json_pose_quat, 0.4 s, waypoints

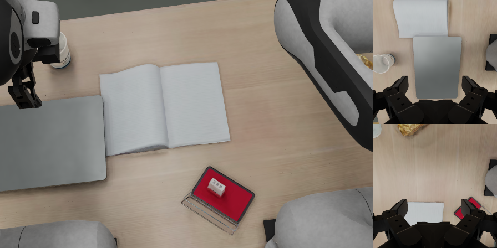R 317 -249 297, -3 2 -100, -100 -5 3, 85. L 320 254 298, -4 -1 -100, -100 0 4, 85. Camera -61 23 1060, 33 -4 -94, -11 -99 0
{"right": {"position": [0.317, -0.249, 0.297], "rotation": [0.005, 0.724, -0.690, -0.019], "gripper": 0.085}, "left": {"position": [0.320, 0.254, 0.298], "rotation": [0.015, 0.708, -0.706, -0.010], "gripper": 0.085}}

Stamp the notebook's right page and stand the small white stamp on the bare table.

{"right": {"position": [0.249, -0.174, 0.191], "rotation": [-0.070, 0.822, -0.528, -0.200]}}
